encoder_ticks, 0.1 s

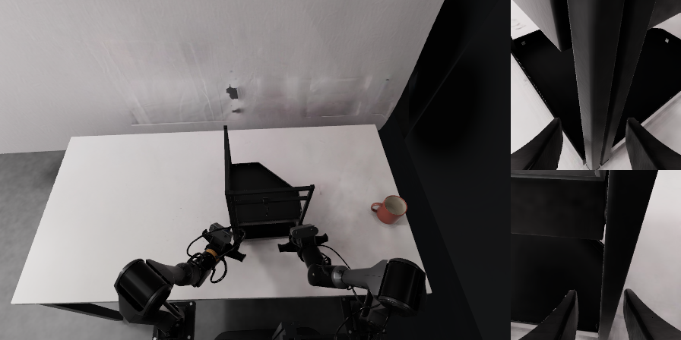R joints 64 89 -22 68 -46 -26, 264 -109 85, 85 15 -51, 18 -98 1, 34. L joints -41 90 -11 -5 -42 -7, 256 107 81, 70 -48 -52, -57 -82 0, 47. Camera -97 26 1062, 53 0 -85, -3 -100 -2
2773,3064,1801,2827,1527,1749,34,1585,3073,1919,1989,1569,1968,47

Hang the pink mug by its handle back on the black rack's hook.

2773,3064,1801,2827,1526,1749,39,1585,3073,1919,1989,1569,1968,52
